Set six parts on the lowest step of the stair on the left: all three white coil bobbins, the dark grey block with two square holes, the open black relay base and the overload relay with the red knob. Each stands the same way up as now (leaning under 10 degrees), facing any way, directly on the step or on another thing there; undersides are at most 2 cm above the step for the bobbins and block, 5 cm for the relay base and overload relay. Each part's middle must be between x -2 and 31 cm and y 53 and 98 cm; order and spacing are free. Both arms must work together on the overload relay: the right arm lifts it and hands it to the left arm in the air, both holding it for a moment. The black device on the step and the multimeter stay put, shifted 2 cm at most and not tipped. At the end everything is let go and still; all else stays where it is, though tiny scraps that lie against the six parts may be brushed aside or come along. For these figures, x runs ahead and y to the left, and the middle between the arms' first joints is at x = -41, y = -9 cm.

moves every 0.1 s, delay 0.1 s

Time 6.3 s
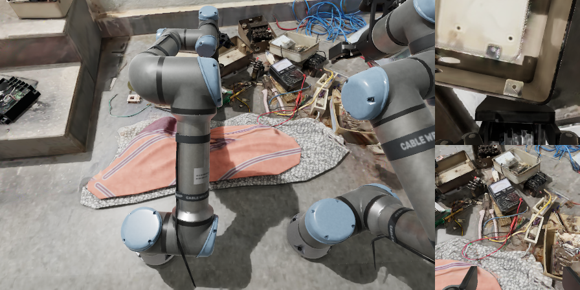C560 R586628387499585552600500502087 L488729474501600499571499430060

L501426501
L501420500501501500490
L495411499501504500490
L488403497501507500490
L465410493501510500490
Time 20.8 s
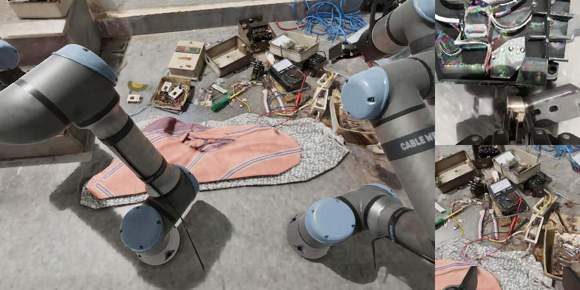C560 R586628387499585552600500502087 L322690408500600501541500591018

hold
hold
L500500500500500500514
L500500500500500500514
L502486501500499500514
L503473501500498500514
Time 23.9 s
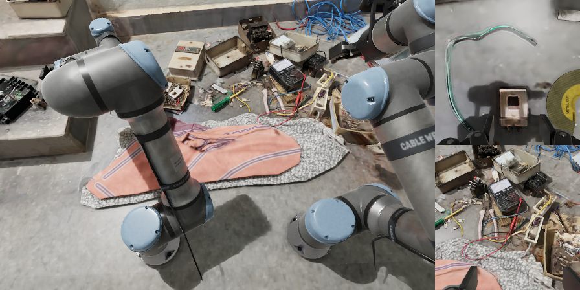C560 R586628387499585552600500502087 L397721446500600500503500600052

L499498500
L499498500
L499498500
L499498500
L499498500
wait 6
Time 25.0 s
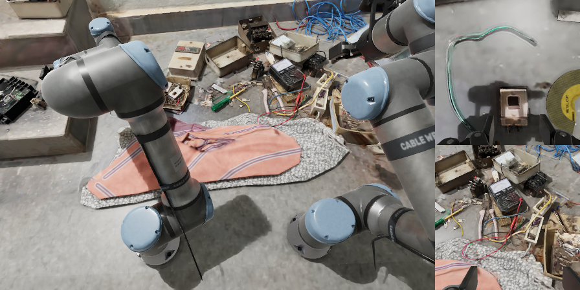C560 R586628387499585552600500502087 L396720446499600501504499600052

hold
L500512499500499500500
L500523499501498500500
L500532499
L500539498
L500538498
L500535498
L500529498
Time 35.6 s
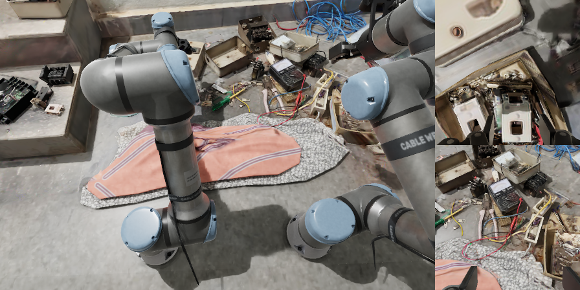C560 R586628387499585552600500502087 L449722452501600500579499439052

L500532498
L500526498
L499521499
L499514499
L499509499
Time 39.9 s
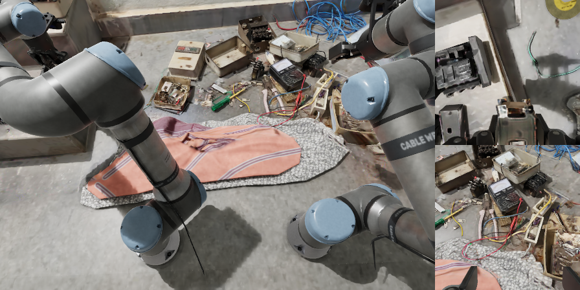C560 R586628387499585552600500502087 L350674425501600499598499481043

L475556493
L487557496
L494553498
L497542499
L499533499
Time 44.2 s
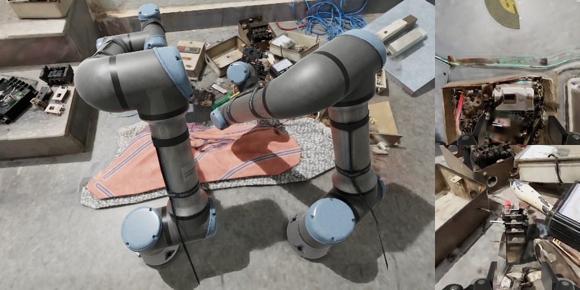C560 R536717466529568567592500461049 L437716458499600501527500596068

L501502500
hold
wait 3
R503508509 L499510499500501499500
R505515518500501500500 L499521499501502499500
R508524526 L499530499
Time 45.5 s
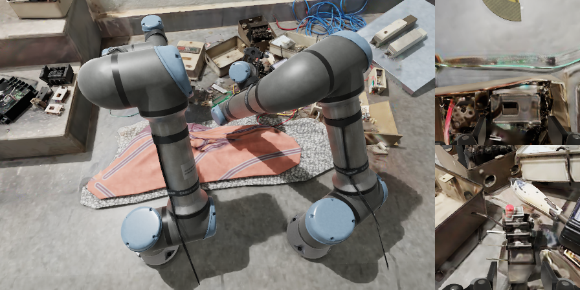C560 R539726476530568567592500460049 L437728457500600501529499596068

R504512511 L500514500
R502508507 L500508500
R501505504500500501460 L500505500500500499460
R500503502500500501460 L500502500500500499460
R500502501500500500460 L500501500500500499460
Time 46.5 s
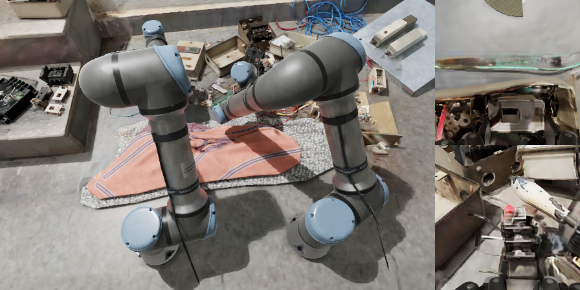C560 R540729478529568567592500460028 L437731458501600501529499596059

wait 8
L500486500
L500472500
L497450498500506501490
L493429497501511501490
R500486500 L475422483501520501490
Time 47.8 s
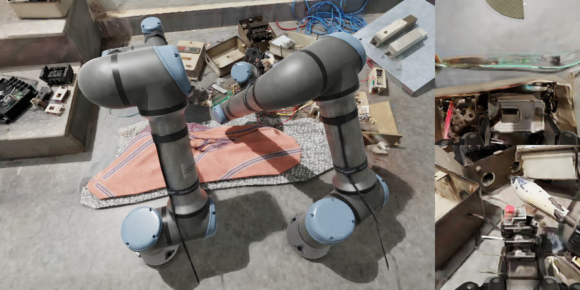C560 R540729478529568567591500460028 L437724457501600500531500595059

R500473500 L458421471501526500490
R498450500500493500490 L439431457501531500490
R496430500500486500490 L426442446501534500490
R482417493500475500490 L418452439501536500490
R469409486500467500490 L414458435501537501490
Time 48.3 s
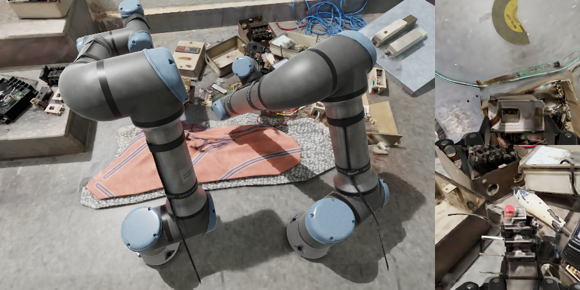C560 R539717478525569568594500466028 L421704446501600500558499582059

R446421475501460500490 L412462434501537501490
R426434465501456500490 L411463433501537501490
R411451457501454500490 L410464432500537501490
R400463452501453500490 L410464432500537501490
R396471449501452501490 L410464432500537500490
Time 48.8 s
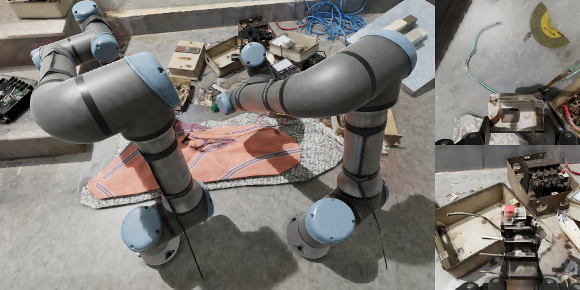C560 R523698470498569572600500504028 L397694428501600501582499557059

R394475448501452501490 L410464432500537500490
R393476447501452501490 L410464432500537500490
R392477446501452501490 L410464432501537500490
R392477446501452501490 L410464432501537501490
R392477446501452501490 L409463433501537501490
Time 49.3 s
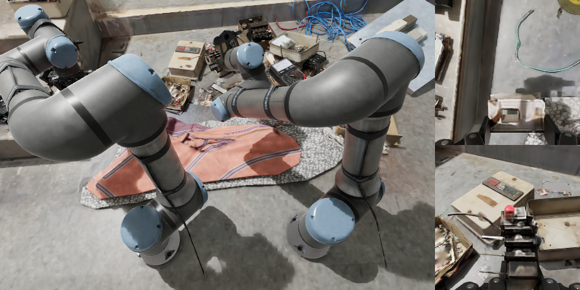C560 R489691452460569560583500556028 L367683405501600500598499517059

R392477445501452501490 L414475436501534501490
R392477445501452500490 L419487439501531501490
R393478445501452500490 L438513453500522501490
R393479445501453500490 L456536466500514501490
R395479445501453501490 L473546480500508500490
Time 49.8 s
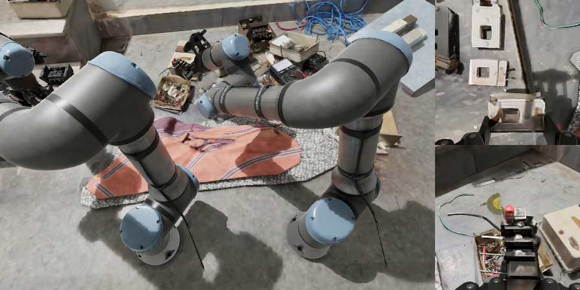C560 R460686437437569537551500586028 L346679388501600500599499488059

R396479446500454501490 L486550489500504500490
R407481452500458501490 L493542494
R418483457500463501490 L497534497
R442488470500474501490 L499523499
R463491480500483501490 L499514500
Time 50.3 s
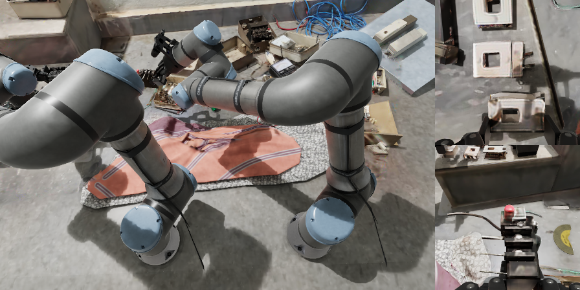C560 R431680421427569505508500600028 L341693384501600500599499483059

R479495489500491500490 L500507500
R489496495500495500490 L500503500
R494497498
R497498499
R498498500
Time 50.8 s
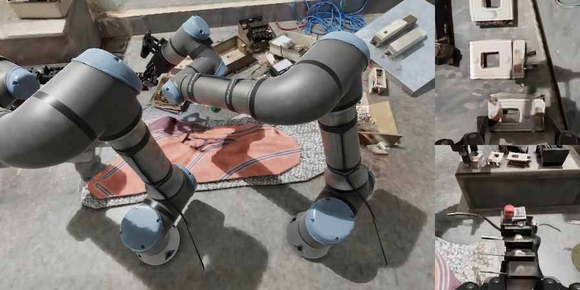C560 R425679418427569497496500600028 L341695384501600500599499483059

hold
hold
hold
hold
hold
L500499500500500500514
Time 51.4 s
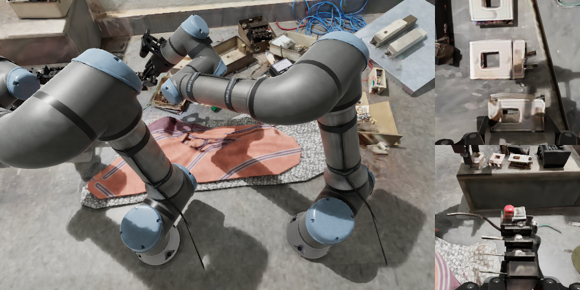C560 R424679418427568497496500600028 L341695384501600501599499483059

L500499500500500500512
L500487501501501500512
L500476501502503500512
L510459507508513498496
L520446512514523496484
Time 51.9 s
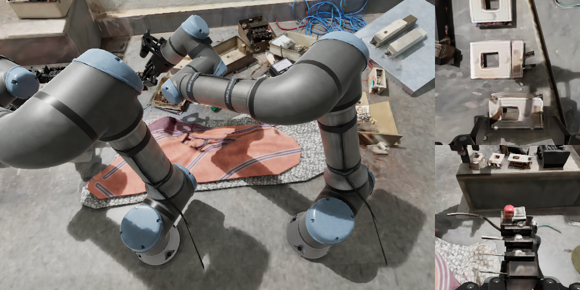C560 R424679418427568497496500600028 L341693384501600501598499482071

L541447522519534493484
L558452530523541490484
L573461537524545487494
L582469541525547485500
L587474543523548482500
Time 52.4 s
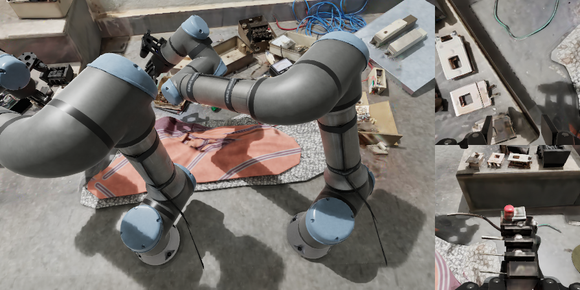C560 R424679418427569497496500600028 L354679391513598518586498449055

L590477544522549479500
L591478544520549477500
L591479544517549475500
L590481543514548473500
L589481542511547473500
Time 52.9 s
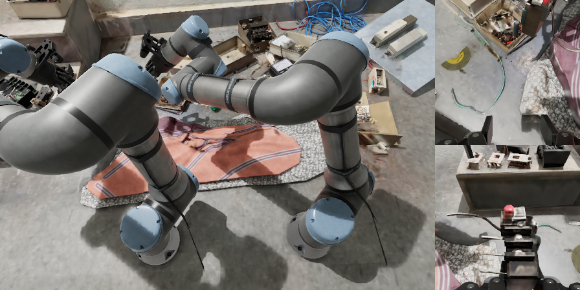C560 R424679418427569497496500600028 L380672404544586524549498413055

L579483537508542475500
L570485532506537477500
L549490523503526484500
L531494515502517489500
L517497508501509494500
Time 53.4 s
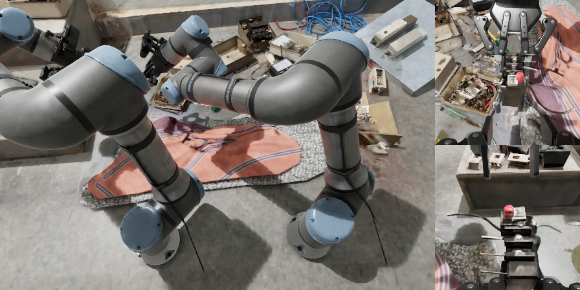C560 R424679418427569497496500600028 L402667415570571506509499400055

L508499505500504497500
L504500503
L502501502
L500501501
hold
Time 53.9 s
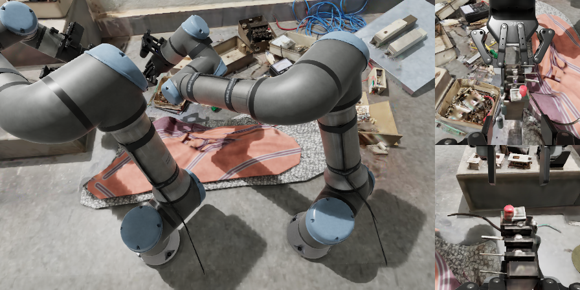C560 R424679418427568497496500600028 L406666417573568502504499400055

hold
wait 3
L509508501
L518517501501500500500
L528525501
L534529501
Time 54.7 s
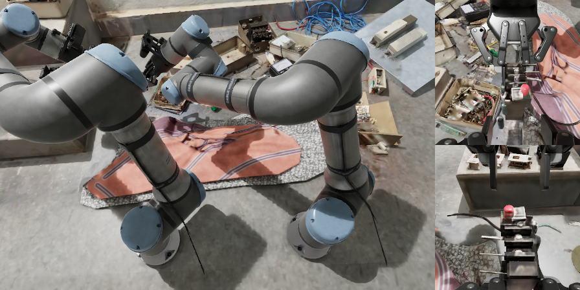C560 R424679418427568497496500600028 L407669417573568502504499400055

L533528501
L530525501
L525520500
L520516500
L514510500
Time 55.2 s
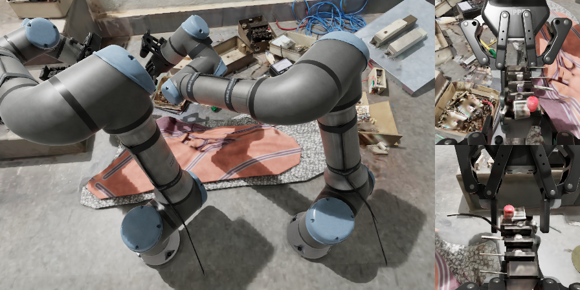C560 R424679418427568497496500600028 L415677418573568503504500400055

L509506500
L505502500500501500460
L503500500500501500460
L502499500500501500460
hold
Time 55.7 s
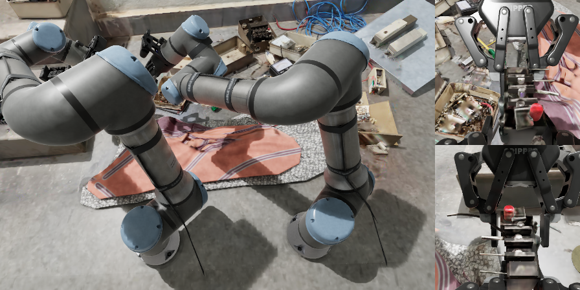C560 R424679418427568497496500600028 L418679418573568503503500400044

L501499500500500500460
L500500500500500500470
L500500500500500500471
L500500500500500500471
hold
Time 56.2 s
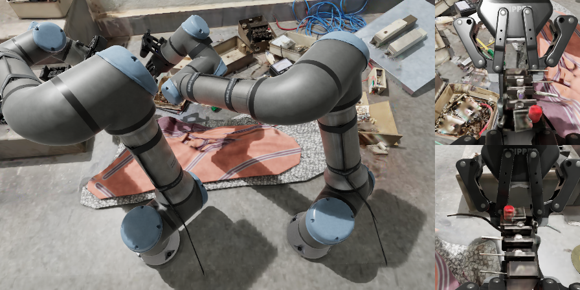C560 R424679418427568497496500600028 L418679418573568502503500400029

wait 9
R500500500500500500527
R500500500500500500527
R500500500500500500527
R500500500500500500527
R500500500500500500526
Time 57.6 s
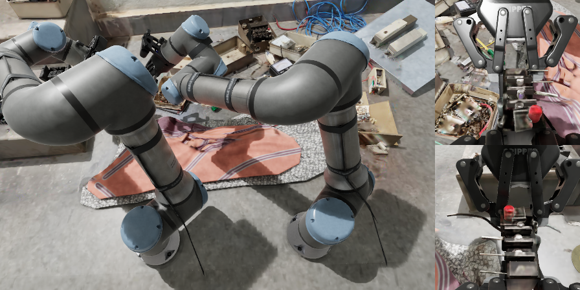C560 R424679418427568497496500600043 L418679418573568502503500400029

R500500500501501500511
hold
hold
hold
hold
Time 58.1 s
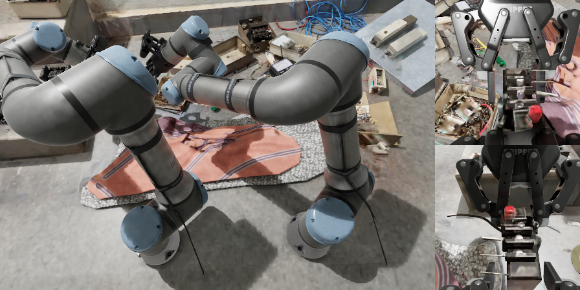C560 R424679418427568498496500600054 L418679418573568502503500400029

hold
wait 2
R508493501 L487498499
R516486501 L474497498
R528475501 L452495491500491500490
R538466502 L434494485500482500490
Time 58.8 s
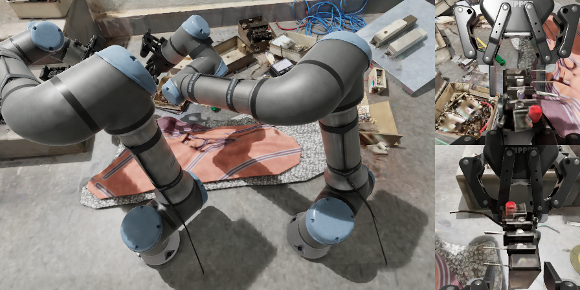C560 R425677417427568498497499600054 L416678418573568503503500400029

R541463502 L418493478500471500490
R542462502 L407491472500463500490
R532471501 L401491468500458500490
R522481501 L397491465500455499490
R513490501 L395492465500454499490
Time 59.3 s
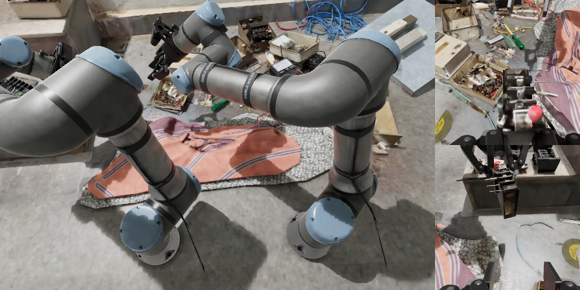C560 R436667418427568498497499600054 L392676411569568524532500405029

R507495501 L393493464500453499490
R504498501 L392495465500453500490
R502499500 L391496465500453500490
R501500500 L391497465500453500490
L391498466500453499490
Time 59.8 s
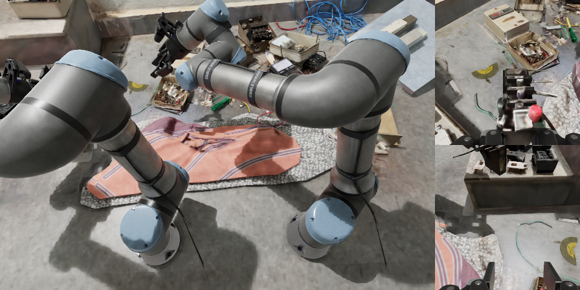C560 R439665418427568498497500600054 L359674400550568554573500432029

L393502466500454499490
L395506467500454499490
L412522472500464500490
L430537477500473500490
L453543485500484500490
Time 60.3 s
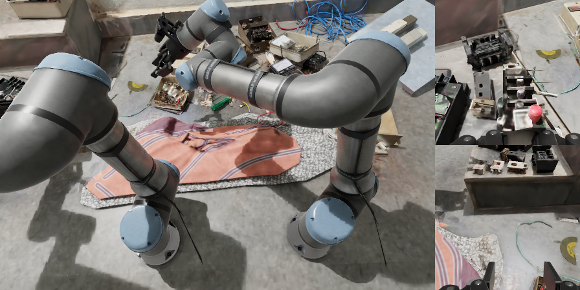C560 R439665418427568498497500600054 L328676390521568570596500472029

L472544491500491499490
L485538495500496499490
L493532497
L497522499
L499515499
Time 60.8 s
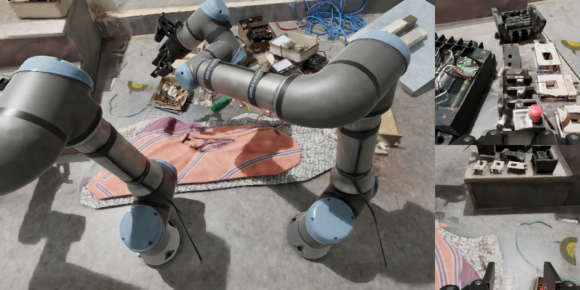C560 R439664418427568498497499600054 L319687387513568572598500482029

L500509500
L500505500
L500503500
L500502500
hold
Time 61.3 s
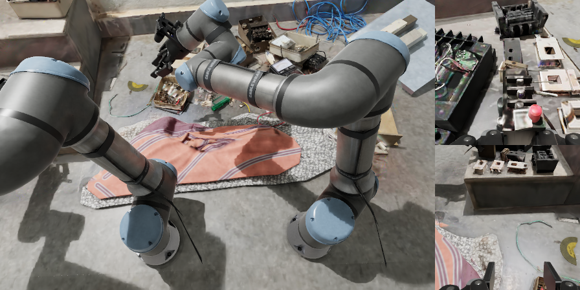C560 R439665418427568498497500600054 L319690387513568572598499482029

hold
hold
hold
L501500500500500500526
L501500500500500500526
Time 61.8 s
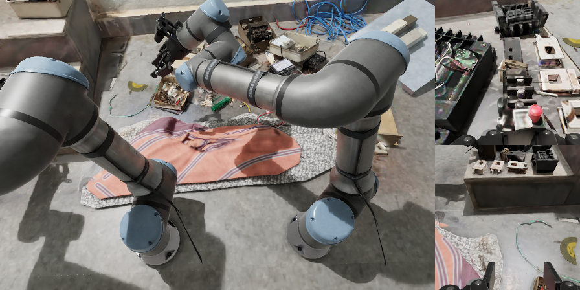C560 R439665418427568498497500600054 L319690387513568572598499482029

L499492491500500500526
L497483482500500500526
L494470470500500500525
L492459460500500501509
L491456456
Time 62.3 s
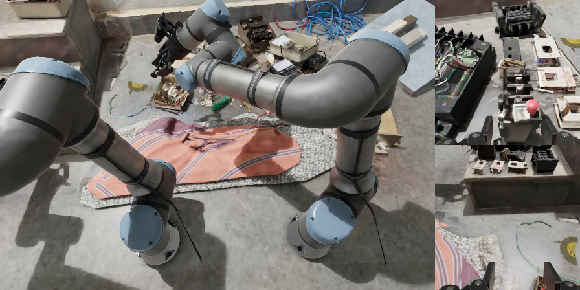C560 R439665418427568498497500600054 L318688384514568572598498483055

L491455455
L493465466
L496476477
L498485487
L499491493
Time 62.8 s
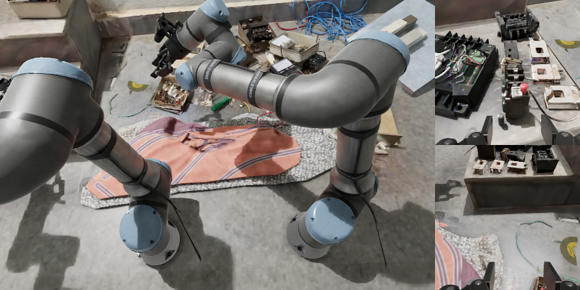C560 R439665418427568498497500600054 L316677372514568572598499483055

L499495496
L499496498
L500497499
hold
hold
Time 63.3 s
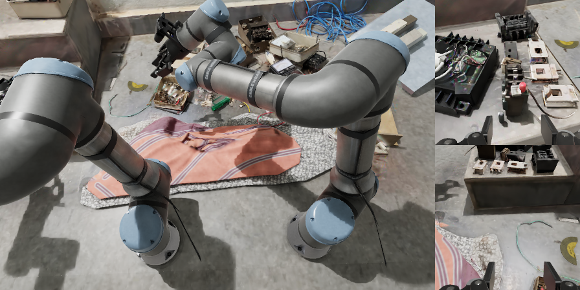C560 R439665418427568498497500600054 L316675371513568572598499483055

hold
hold
hold
hold
hold
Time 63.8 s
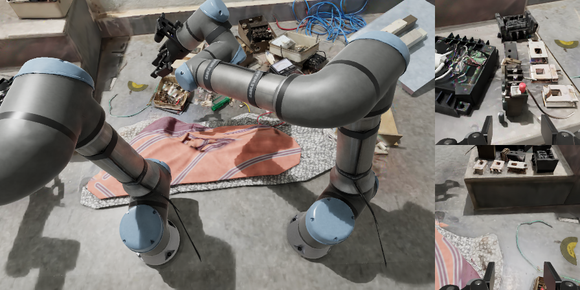C560 R439665418427568498497500600054 L316675371513568572598499483055

hold
hold
hold
hold
hold
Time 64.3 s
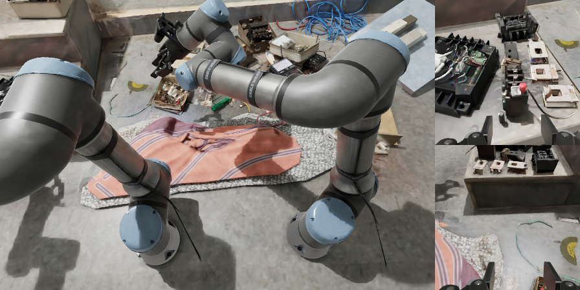C560 R439665418427568498497500600054 L316675371513568572598499483055

hold
hold
hold
hold
hold
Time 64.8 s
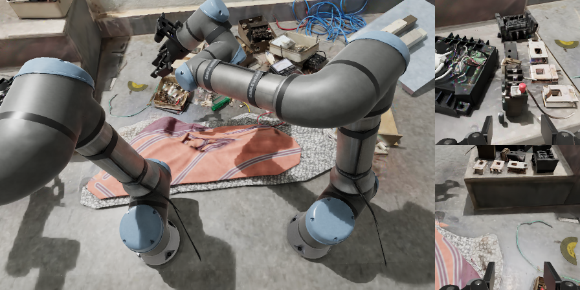C560 R439665418427568498497500600054 L316675371513568572598499483055

done
